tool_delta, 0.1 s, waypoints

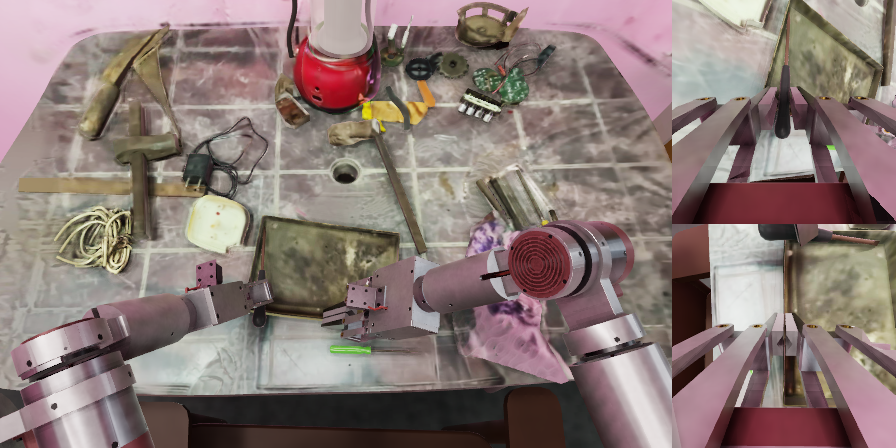R 3 683 162, -52 85 6, 12 0 99, 2. L -107 663 192, 25 89 37, 93 -33 17, 16. Camera 705, 1 91 42, 100 -1 0

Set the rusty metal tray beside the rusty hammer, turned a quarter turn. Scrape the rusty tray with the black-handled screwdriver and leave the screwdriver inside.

R500500500501500500498 L501502500499499501484
